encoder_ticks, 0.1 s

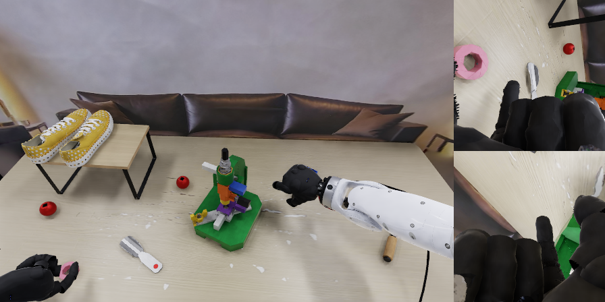R joints -32 -42 -7 -68 -54 -7 -34, 538 -186 73, 17 27 -95, -83 -48 -28, 30, tips -45 -126 196, -24 -161 196, -42 -128 96, -29 -131 86, -8 -124 83. L joints 62 -1 -6 -88 115 31 45, 321 409 71, 60 15 -79, 24 -97 0, 60, tips -36 113 205, -22 184 193, -28 134 93, -16 135 89, 2 128 78. Camera 83 -17 686, 72 1 -69, 1 -100 -1
1686,1574,1968,1276,1436,1970,1666,30,-45,-126,196,-24,-161,196,-42,-128,96,-29,-131,86,-8,-124,83,2756,2040,1982,1044,3361,2398,2557,60,-36,113,205,-22,184,193,-28,134,93,-16,135,89,2,128,78

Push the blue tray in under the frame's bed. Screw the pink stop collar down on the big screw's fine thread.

1728,1559,1940,1306,1354,1941,1673,33,-44,-126,196,-24,-160,196,-42,-128,96,-29,-131,86,-8,-124,83,2757,2040,1982,1044,3361,2397,2557,63,-35,113,205,-22,183,193,-28,134,93,-16,135,89,2,128,78
